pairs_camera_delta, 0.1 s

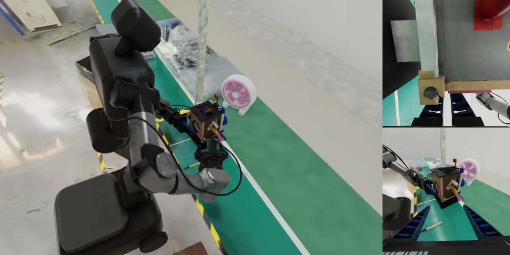R 86 90 1137, -2 -46 89, 100 -2 1, 85. L 6 29 1341, 71 52 -48, 1 -69 -73, 11. Camera 1081, 1 -69 -73

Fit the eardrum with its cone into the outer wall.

R: position x=+0 y=+0 z=+0 grip=+1 | L: position x=+3 y=-1 z=+1 rotation rx=+0.0 ry=-0.2 rz=-0.1 grip=-11
